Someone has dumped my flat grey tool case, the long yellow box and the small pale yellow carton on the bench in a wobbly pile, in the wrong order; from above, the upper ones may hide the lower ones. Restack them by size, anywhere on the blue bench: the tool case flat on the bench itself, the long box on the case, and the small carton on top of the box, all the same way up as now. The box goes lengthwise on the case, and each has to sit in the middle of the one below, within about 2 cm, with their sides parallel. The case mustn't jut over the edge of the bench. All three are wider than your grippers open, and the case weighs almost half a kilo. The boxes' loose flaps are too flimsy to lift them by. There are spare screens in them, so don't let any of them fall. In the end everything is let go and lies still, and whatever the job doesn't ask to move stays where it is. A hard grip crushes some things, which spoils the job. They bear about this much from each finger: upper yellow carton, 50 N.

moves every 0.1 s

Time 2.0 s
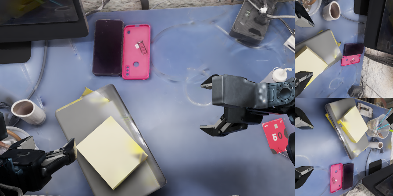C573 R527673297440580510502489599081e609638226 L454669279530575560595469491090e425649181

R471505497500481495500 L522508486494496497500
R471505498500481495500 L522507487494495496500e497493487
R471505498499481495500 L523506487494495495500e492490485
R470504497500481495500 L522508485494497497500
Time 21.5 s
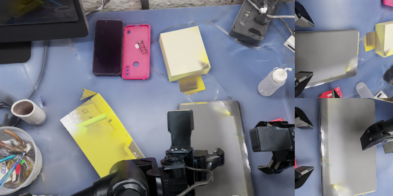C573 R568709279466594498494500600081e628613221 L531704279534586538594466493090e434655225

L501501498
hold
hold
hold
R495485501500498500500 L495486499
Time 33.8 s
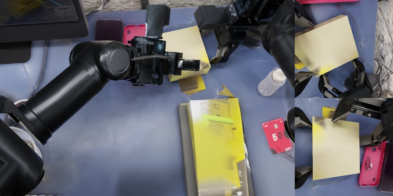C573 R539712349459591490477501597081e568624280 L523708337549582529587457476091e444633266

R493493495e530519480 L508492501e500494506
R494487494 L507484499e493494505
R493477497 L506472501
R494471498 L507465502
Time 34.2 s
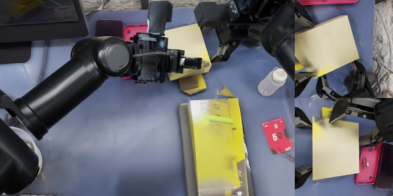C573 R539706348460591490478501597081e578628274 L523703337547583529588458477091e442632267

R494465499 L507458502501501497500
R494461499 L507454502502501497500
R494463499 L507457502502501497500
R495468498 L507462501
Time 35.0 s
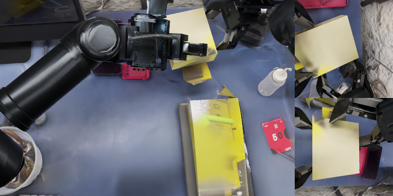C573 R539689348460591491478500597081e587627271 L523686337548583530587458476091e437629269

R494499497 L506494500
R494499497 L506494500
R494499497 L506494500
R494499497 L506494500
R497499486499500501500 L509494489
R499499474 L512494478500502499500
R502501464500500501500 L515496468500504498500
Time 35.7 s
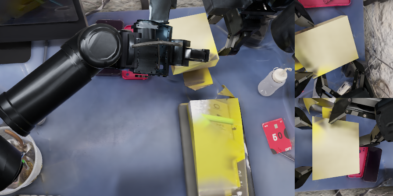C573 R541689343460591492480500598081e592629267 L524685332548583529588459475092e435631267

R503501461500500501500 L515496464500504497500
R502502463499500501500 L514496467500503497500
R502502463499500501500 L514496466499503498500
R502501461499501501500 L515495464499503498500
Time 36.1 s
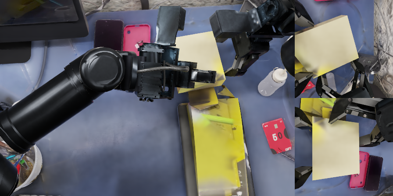C573 R544689330460591493483500598081e601631256 L527685320548583528587458473092e432636262

R503501458 L516496462500504498500
R503501458499500502500 L516496461500504498500e494508489
R503501458499501502500 L515496461500504497500e494508489
R502501458 L515496461500504497500
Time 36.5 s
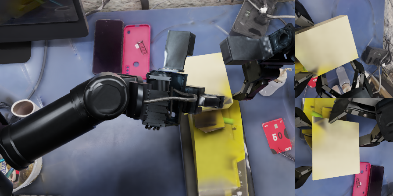C573 R548689316459591495486499599081e611630244 L531685306550583527586458470092e430640257

R502501457499500501500 L515496460499503498500
R503500457499501501500 L516496460499504498500
R503500457 L516496460499504498500
R503500457499500501500 L515496460499504498500
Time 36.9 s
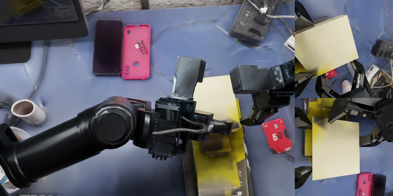C573 R552689302459591496489499599081e619626233 L534685292550583525585459467092e430644251

R503501457499501501500e515488468 L515496460500504497500
R503501457e514486468 L515496460500504497500
R502505456498500502500 L515499459499504498500
R503508457498501502500 L515503460499504498500
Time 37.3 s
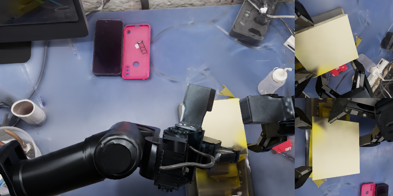C573 R555690288459591498493499600081e624620222 L538687279551583524584459464093e430647245

R500506468 L513501470499503497500
R498510478 L511505480499502497500
R495514487 L509510489499502497500
R494513490 L508510492499502498500
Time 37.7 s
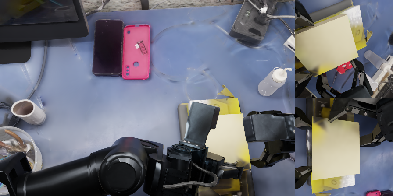C573 R557695281460591498493500600081e626617218 L540691273552583522583458463093e430649242

R493509493 L506506495
R495503496 L503501497
R498500497 L501497498
R505499499 L493496499
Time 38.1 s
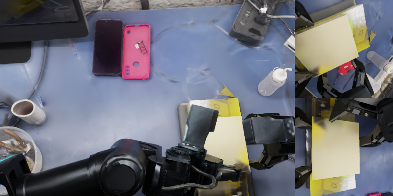C573 R557696281458591497492500600081e626617217 L539692272552582522582458462092e429649241

R511499501 L489496501
R514500503 L488498503
R509490502 L494489501
R504481500 L498479500
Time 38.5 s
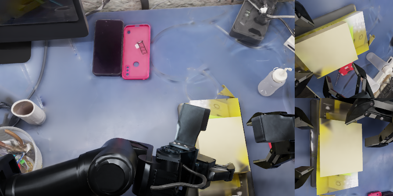C573 R560694281457590496492500600081e628614217 L535689271553582521582457462090e426648241

R501485500 L501483501
R501495499 L501493502
hold
hold
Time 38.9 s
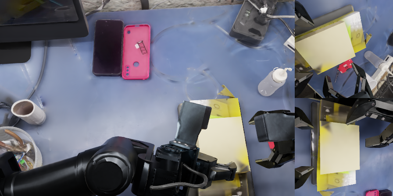C573 R560691281457590497492500600081e629612217 L535687272553582521582457462090e426648242

hold
R504488500 L497488501
R507476501 L494476500
R515470502 L486469501
R521470501 L480469501
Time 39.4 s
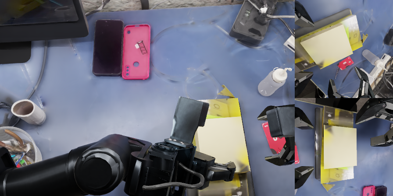C573 R564682282457590496492500600081e631607215 L532677271553582521582457462090e423647243

R520477500 L481476502
R515484499 L485482501
R508492499 L492491500
R503498500 L497497501
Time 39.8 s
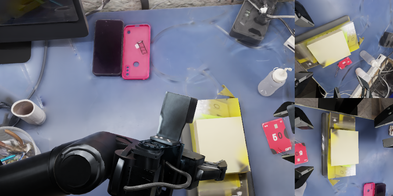C573 R569676282458590496492500600081e631605211 L527671271553582521582457462090e419645243

hold
hold
hold
hold
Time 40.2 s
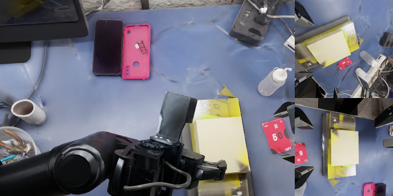C573 R569676282458591496492500600081e631605210 L527671271553582521582457462090e419645243

hold
hold
hold
hold
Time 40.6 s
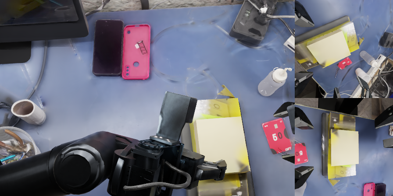C573 R569676282458591496492500600081e631605210 L527671271553582521582457462090e419645243

hold
hold
hold
hold
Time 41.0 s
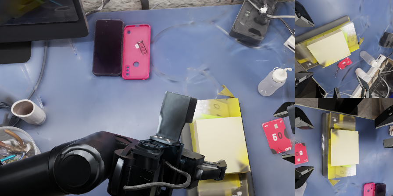C573 R569676282458591496492500600081e631605210 L527671271553582521582457462090e419645243

done
